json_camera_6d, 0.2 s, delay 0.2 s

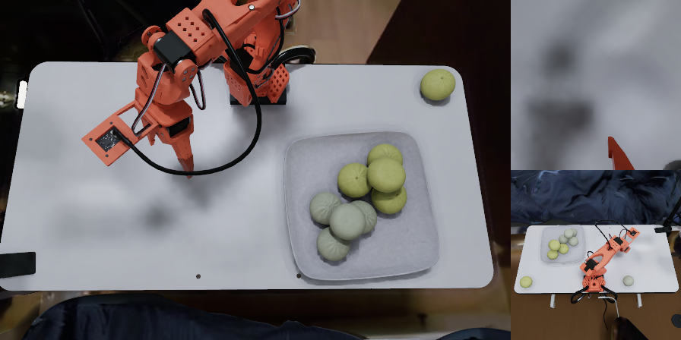R -134 -33 450, -33 52 79, -69 -70 17, 67. Camera 531, 2 -23 -97
{"arm": {"position": [-0.134, -0.033, 0.450], "rotation": [-0.640, 0.488, -0.594, -0.692, -0.702, 0.169], "gripper": 0.067}}

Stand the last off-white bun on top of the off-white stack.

{"arm": {"position": [-0.158, -0.142, 0.496], "rotation": [-0.882, 0.040, -0.469, -0.171, -0.955, 0.241], "gripper": 0.068}}
